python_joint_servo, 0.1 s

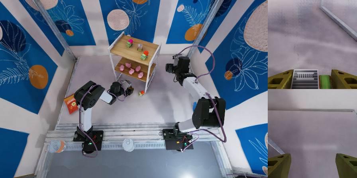R joints 0 85 61 -6 0 0, 456 -306 212, 86 1 -51, 1 -100 0, 57. L joints -32 119 43 53 17 6, 381 15 31, 59 -71 -39, -77 -64 2, 44. Camera -110 -12 850, 50 0 -87, -2 -100 -1
right.servo_j([0.006, 1.489, 1.058, -0.099, 0.004, 0.006])
right.gripper.move(0.057)
left.servo_j([-0.553, 2.083, 0.751, 0.931, 0.297, 0.105])
left.gripper.move(0.044)

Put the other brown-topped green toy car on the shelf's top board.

left.servo_j([-0.566, 1.740, 0.609, 0.640, 0.231, 0.073])
left.gripper.move(0.027)
